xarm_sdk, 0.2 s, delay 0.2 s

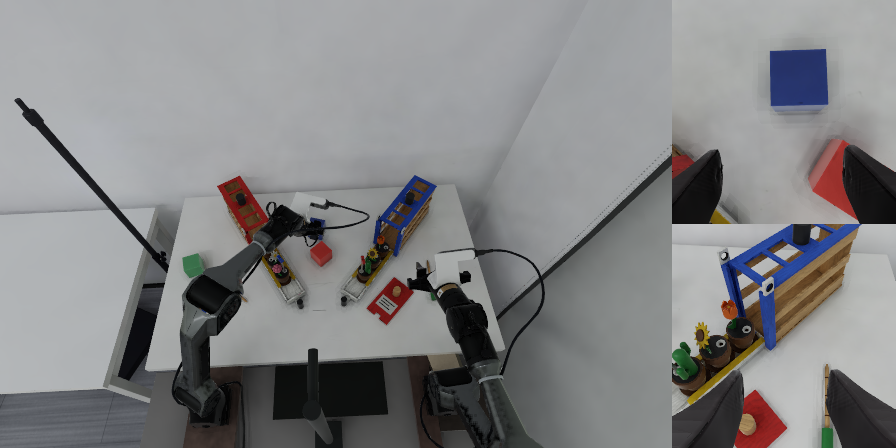R 253 -270 227, 82 7 -56, 9 -100 0, 45. L 448 55 127, 46 -9 -88, -28 -96 -5, 65. Camera -150 -37 1032, 56 -1 -83, -4 -100 -2
right.set_servo_cartesian([253.0, -269.6, 226.5, 179.5, -55.6, 5.3])
right.set_gripper_position(428)
left.set_servo_cartesian([448.5, 55.4, 126.7, -176.9, -28.0, -18.0])
left.set_gripper_position(624)

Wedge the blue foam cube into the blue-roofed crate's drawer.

right.set_servo_cartesian([253.1, -269.6, 226.6, 179.6, -55.6, 5.3])
right.set_gripper_position(427)
left.set_servo_cartesian([479.2, 36.2, 103.0, -180.1, -32.5, -17.1])
